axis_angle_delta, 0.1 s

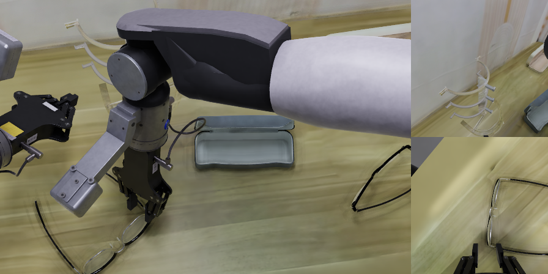R 341 100 75, -37 15 -91, 72 67 -18, 27. L 476 173 179, 61 -54 -58, -66 -75 -1, 0. Camera 110 41 850, 39 -6 -92, -16 -99 0

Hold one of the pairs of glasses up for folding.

right position: -0.4 0.7 -1.7; rotation: -0.67 0.73 -0.14 0.9; gripper: 2.6
left position: 0.0 0.0 0.0; rotation: -0.88 -0.46 -0.05 0.1
